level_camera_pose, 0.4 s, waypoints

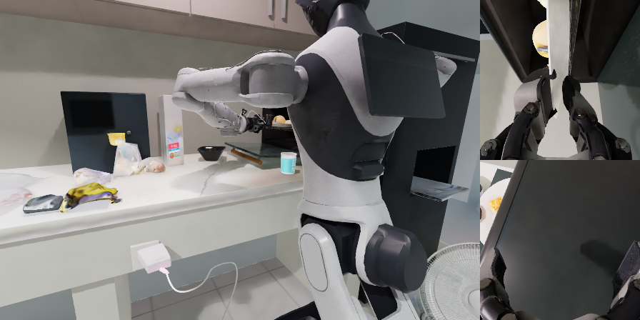R 414 -128 1292, -52 58 62, 77 0 64, 120. L 129 84 1218, 73 3 68, -3 100 -2, 7. Camera 279, 0 22 98, 100 0 0
R604468573448558562577500564120 L532521554573503568497600498007

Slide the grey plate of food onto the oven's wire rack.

L559521572578503562497600498000
